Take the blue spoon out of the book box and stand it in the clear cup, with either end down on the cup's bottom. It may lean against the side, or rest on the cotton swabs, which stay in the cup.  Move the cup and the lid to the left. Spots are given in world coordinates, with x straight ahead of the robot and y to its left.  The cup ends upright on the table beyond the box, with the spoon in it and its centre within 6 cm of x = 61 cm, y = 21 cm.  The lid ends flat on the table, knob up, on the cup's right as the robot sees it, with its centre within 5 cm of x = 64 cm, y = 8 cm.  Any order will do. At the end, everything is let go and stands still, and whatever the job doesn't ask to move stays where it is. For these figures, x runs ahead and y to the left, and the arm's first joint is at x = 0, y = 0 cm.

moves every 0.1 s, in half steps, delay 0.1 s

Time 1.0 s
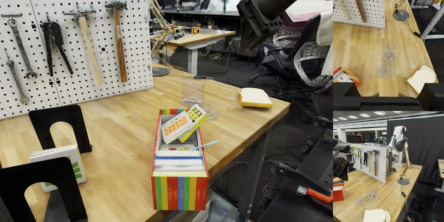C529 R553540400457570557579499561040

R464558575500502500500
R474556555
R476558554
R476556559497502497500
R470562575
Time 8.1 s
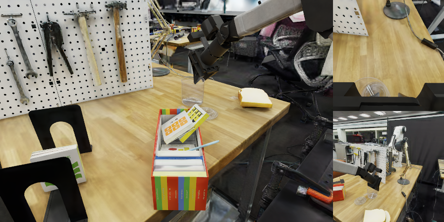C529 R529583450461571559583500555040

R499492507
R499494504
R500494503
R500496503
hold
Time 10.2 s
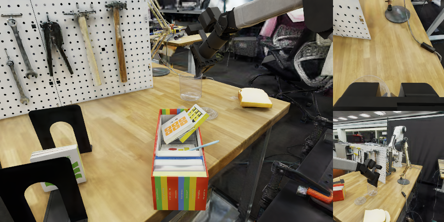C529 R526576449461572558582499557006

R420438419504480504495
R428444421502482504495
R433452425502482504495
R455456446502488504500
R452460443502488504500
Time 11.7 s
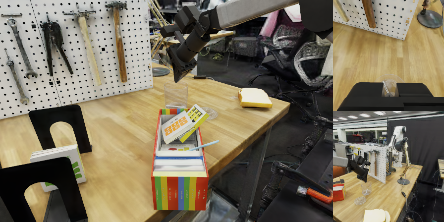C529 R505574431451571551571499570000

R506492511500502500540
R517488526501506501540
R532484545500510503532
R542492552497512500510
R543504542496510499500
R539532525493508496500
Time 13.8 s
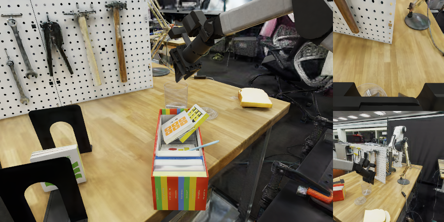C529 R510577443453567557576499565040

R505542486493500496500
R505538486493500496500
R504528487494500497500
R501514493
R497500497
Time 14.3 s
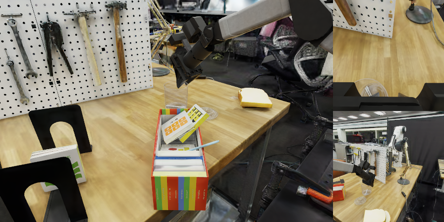C529 R512583441454570555576499565040

R494492500
R494492500
R494492500
R497494500
R499494501
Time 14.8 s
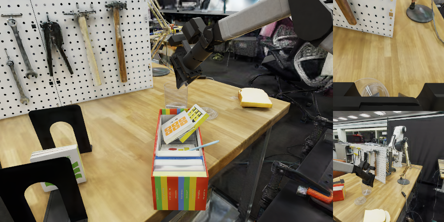C529 R511583441454570555576500565040

R500494503
R500494503
R500494503
R500494503
R500494503
R500494503
R500494503
R500494503
R500494503
R500494503
R500494503500500500460
R500494503500500500460
R500494503500500500475
R501496501500500500494
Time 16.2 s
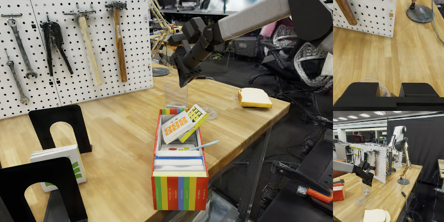C529 R511583441454570555576500565006

R501498501500500500494
R503500500499500499494
R503480500
R503458500
R498434496
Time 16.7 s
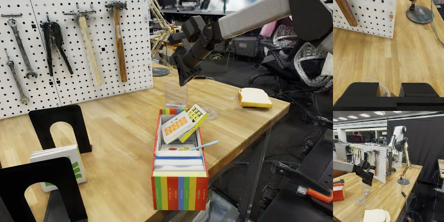C529 R511581441454570555576500565006

R497418492501498499494
R483428474501494499494
R469442453499490499494
R450458430499484499494
R435458420500482500494
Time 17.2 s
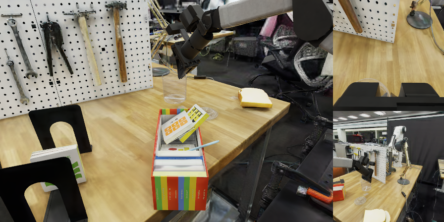C529 R509574439454571553575500566006

R428454419504480504494
R449452443504486504494
R456454447504488504494
R456454450506488505494
R447456439506486505494
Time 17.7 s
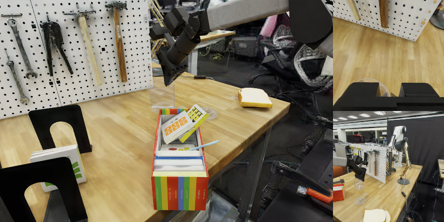C529 R496575425449572546567500574006

R458456451506488505494
R449458440506486505494
R445460436506484505494
R440462432505484507494
R455462451505488507494
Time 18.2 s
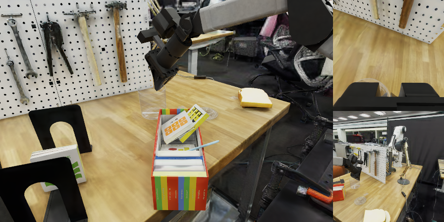C529 R487575415445572542561500579006

R454470456505488507494
R459478462505490507494
R465480473506492505494
R472500480504494504494
R478514488504496504494
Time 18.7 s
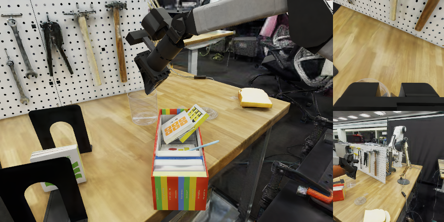C529 R481574406442572539555500583006

R484526494504496504494
R486534498
R491544495
R494546495
R495548493
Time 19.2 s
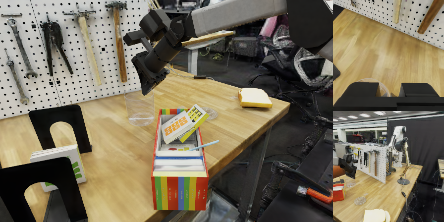C529 R478575406440570539555500584006

R495548493
R497548492
R497546492
R497540492
R497534492
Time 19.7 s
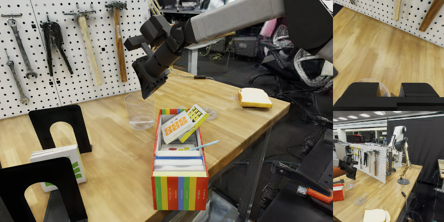C529 R478578406440570539555500584006

R497532492
R497530492
R498532490
R500530492
R498520493
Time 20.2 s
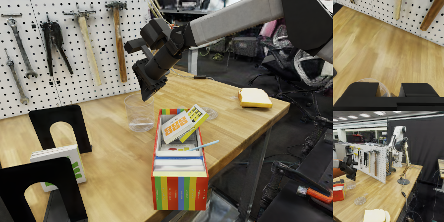C529 R478580405440569539554500584006

R497506497
hold
hold
hold
hold
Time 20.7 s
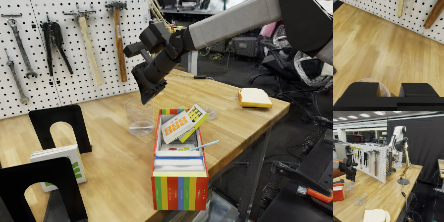C529 R478582405440570539553499585006

hold
R501498501499502499535
R501498501499502499535
R501496501499502499529
R501494501500502500508
R501478501
R500466503
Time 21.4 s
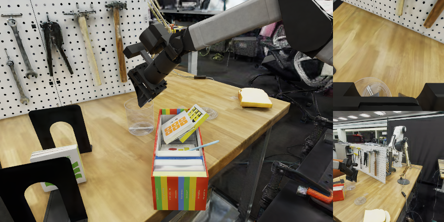C529 R478582405440570539553499585041

R499434504
R499402504
R505392507
R520406505497504497500
R554450506492506490500
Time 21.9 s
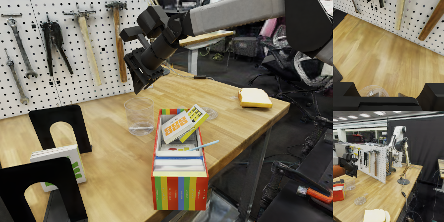C529 R475570406437566540553499585041

R580476510491510489500
R597490515491512489500
R602476530497516497500
R583450546503516508500
R573438547509514514500
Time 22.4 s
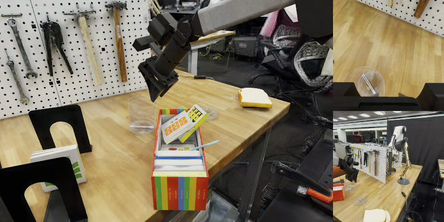C529 R491579405448577537557499582041

R566440544511514515500
R566446538509512514500
R570452533508512512500
R572456533508514512500
R574456529509514511500
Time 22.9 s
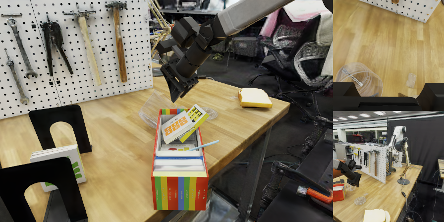C529 R507583410453578541565499576041

R572456525511512512500
R569456519511512512500
R569456516511512512500
R560454514511510512500
R550454510512510511500
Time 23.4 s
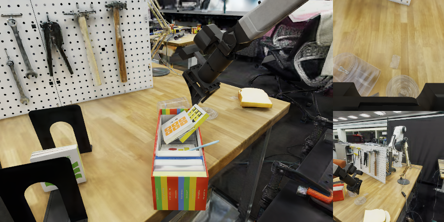C529 R525588410458580543571499570041

R537452510512508511500
R527450509512506511500
R522450512512506511500
R516448515509504511500
R515448516510504509500
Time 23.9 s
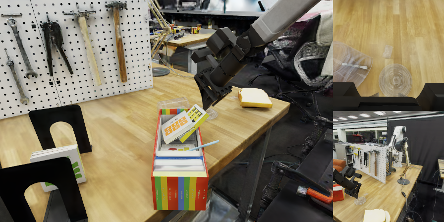C529 R533589408459579545573499568041

R515450513510504509500
R516452509509504508500
R516454506509504508500
R516454509509504508500
R515452511509504508500
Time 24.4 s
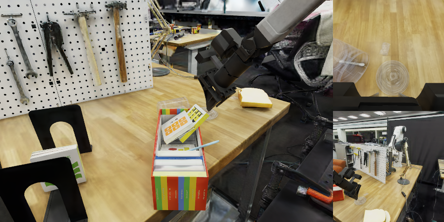C529 R536590407459579546574499567041

R506450514509504508500
R502448515509504508500
R502448515509504508500
R502448515509504508500
R502448515509504508500
R501454514507502507500
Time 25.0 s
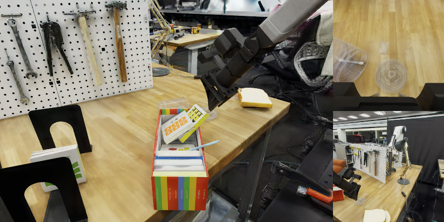C529 R537589407459578547575499566041

R502472510506502505500
R501492501
R503506497
R503508494
R501506496
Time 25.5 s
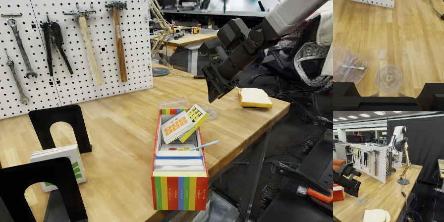C529 R537583409457575550575499566041

R501506496
R500506497
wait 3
R499502499495502506500
R496500499492506512500
R488498495484510523500
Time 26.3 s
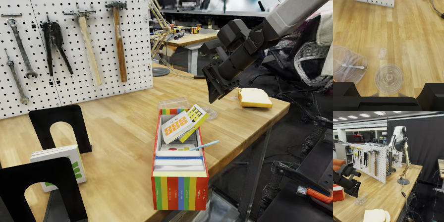C529 R537583409457575550576500565041

R485496492478514534500
R480494490474516541500
R474492487471516547500
R467486486471516550500
R464484486471516552500
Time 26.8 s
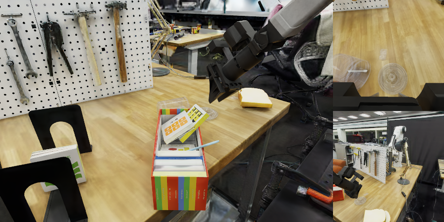C529 R536584408449573546581521555041

R464482486471516552500
R465480488471516552500
R466480490471516552500
R466480490471516552500
R466484490470516554500
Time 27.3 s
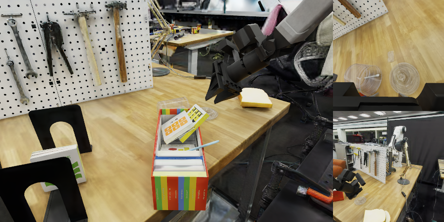C529 R531582406435564542576551539041

R467490489469516552500
R470494489469516552500
R471502487467516551500
R474504487466514550500
R474500487468514550500
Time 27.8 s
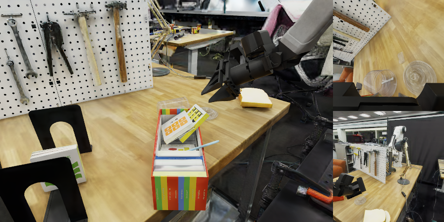C529 R526578404424549542560577520041

R474494490468516550500
R476492491470516551500
R476492491470516551500
R477492490470516551500
R478492488470516548500
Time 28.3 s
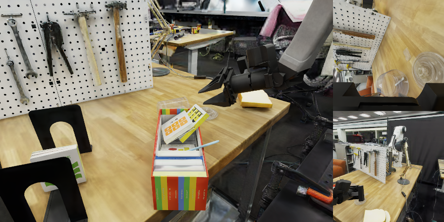C529 R523577404417534545537593499041

R480488490470514548500
R480490490476512541500
R481494491480510534500
R488498495487506520500
R493504496492504512500
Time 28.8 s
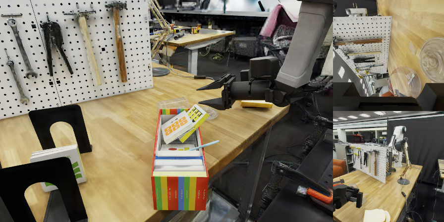C529 R519574402415520548513598484041

R497510497495502506500
R497518494494502503500
R498522493
R498526493493500499500
R498526493494500497500
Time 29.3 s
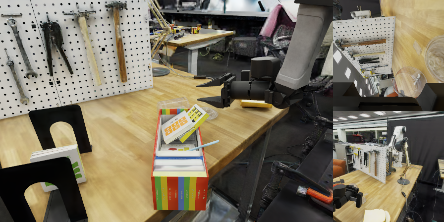C529 R519572403414516549508598482041

R498516496
R499506499
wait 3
R486502512
R473504524
R456506533
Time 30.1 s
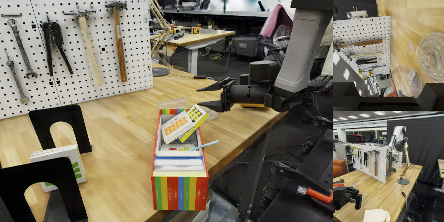C529 R518575402415518549509598480041

R449504538
R460506529
R467514521496502496500
R472518515493502496500
R471518514493502496500
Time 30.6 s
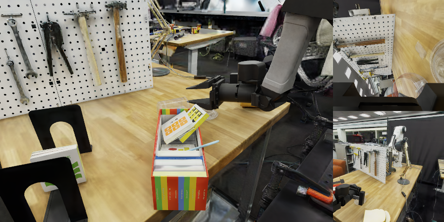C529 R511575407414515549507598483041

R475514513494500497500
R478512512
R479510514
R478512512
R476510511
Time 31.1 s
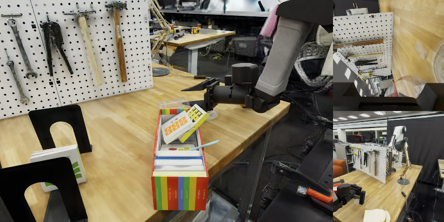C529 R507576408414515549507598482041

R478510510
R486508509496500496500
R491508510496502496500
R493506510
R493506510
